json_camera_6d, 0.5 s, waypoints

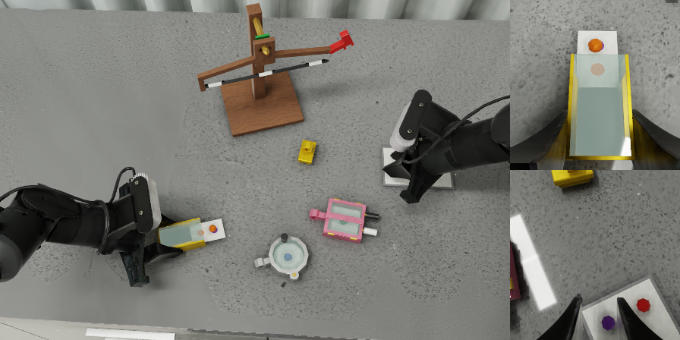R 223 -10 742, -44 17 88, 50 -77 40, 22. L -135 106 738, 63 23 74, 24 85 -47, 40. Camera 715, -4 -47 -88
{"right": {"position": [0.223, -0.010, 0.742], "rotation": [-0.744, -0.616, -0.257, 0.499, -0.769, 0.400], "gripper": 0.022}, "left": {"position": [-0.135, 0.106, 0.738], "rotation": [0.737, -0.474, -0.482, 0.239, 0.849, -0.470], "gripper": 0.040}}

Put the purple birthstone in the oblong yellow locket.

{"right": {"position": [0.227, -0.012, 0.748], "rotation": [-0.752, -0.611, -0.248, 0.505, -0.776, 0.378], "gripper": 0.023}, "left": {"position": [-0.135, 0.106, 0.738], "rotation": [0.738, -0.474, -0.479, 0.235, 0.847, -0.476], "gripper": 0.000}}
